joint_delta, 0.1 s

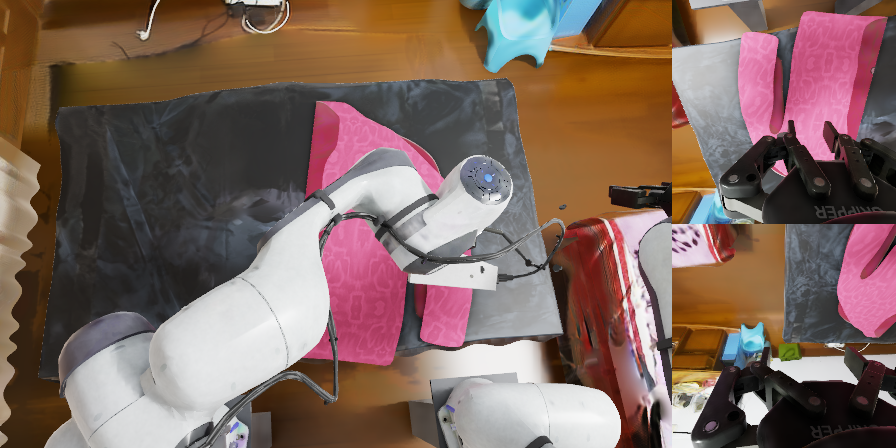R joints -6 -50 -30 -148 -9 128 -27, 357 -533 410, 49 2 -87, 1 100 2, 88. L joints -36 5 -23 -110 4 113 -53, 308 -178 306, 2 4 -100, 16 99 4, 40. Camera 69 12 1223, 31 -2 -95, -8 -100 0

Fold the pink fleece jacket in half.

L514465506474465506535501
